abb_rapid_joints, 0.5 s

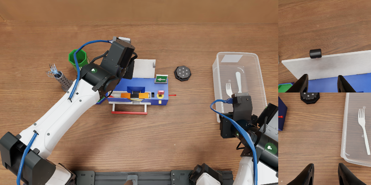R joints -34 51 56 -66 -22 -34, 209 -318 213, 57 5 -82, 9 -100 0, 29. L joints -34 98 89 -41 -18 -17, 411 33 222, 66 -9 -75, -17 -98 -3, 35. Camera 53 -32 861, 35 1 -94, -1 -100 -1
T_ROB_R: MoveAbsJ [-34.0,51.0,56.1,-66.3,-21.6,-33.8], vmax, fine, tool0;
T_ROB_R: g_MoveTo 29.3;
T_ROB_L: MoveAbsJ [-33.9,98.0,89.0,-41.0,-17.6,-17.3], vmax, fine, tool0;
T_ROB_L: g_MoveTo 34.8;

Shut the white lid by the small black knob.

T_ROB_R: g_MoveTo 29.9;
T_ROB_L: MoveAbsJ [-34.1,97.7,86.9,-37.6,-22.3,-23.9], vmax, fine, tool0;
T_ROB_L: g_MoveTo 35.0;
